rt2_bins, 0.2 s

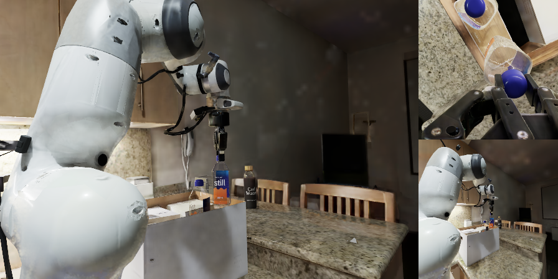R 575 259 416, -1 -1 -100, 60 80 -1, 30. Camera -91 -343 460, 71 70 3, 70 -71 -4

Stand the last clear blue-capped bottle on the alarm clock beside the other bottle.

0 128 128 110 128 128 128 255
